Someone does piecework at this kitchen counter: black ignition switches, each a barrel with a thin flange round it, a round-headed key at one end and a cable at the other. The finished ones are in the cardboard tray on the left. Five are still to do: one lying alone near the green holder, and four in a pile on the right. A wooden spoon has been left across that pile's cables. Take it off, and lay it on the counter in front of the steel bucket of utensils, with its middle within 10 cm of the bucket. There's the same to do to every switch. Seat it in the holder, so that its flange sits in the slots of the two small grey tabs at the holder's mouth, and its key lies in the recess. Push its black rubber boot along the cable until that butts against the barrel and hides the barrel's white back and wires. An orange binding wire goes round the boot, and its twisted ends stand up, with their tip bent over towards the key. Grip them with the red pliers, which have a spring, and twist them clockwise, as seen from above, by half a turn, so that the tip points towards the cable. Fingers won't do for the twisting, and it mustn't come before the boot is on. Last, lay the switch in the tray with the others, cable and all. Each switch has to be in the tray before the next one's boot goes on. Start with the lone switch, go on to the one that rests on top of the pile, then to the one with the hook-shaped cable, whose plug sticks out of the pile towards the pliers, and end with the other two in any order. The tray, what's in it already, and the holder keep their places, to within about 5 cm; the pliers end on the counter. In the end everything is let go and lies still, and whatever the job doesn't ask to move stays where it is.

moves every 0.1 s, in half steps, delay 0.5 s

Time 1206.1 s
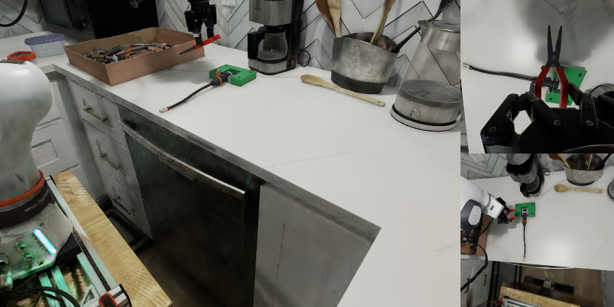C535 R481565504508600496541500591062e389492423

R521506528501440498500
R521508528502440497500
R521508528502440497500
R522508526502440497500
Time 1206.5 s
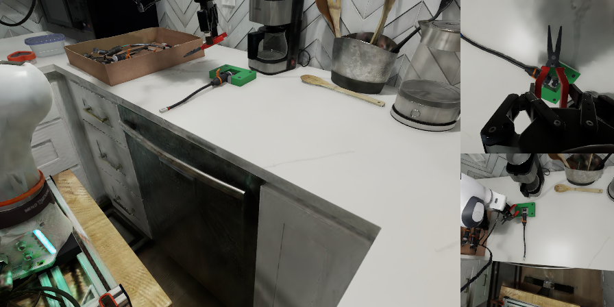C535 R487565505511599498513501599062e393492423

R522508526501440498500
R522510526501440498500
R524510527501440498500
R523512529502440497500e537500496
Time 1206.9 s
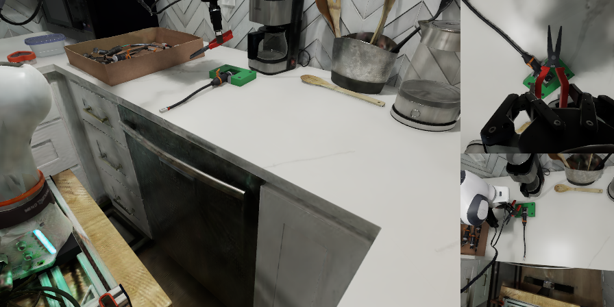C535 R492564507513599502485500599062e397492422

R523512529504440498500e537502496
R519512527503442499500
R516512525503448499500
R510512524501456498500
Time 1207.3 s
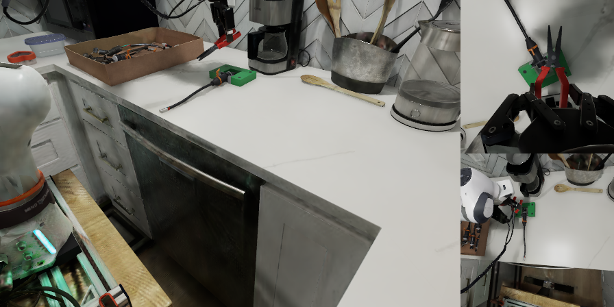C535 R498564509513599506457500590062e401491422

R502520524503468499500
R495528525503476499500
R493536524502480501500
R492538523502482501500
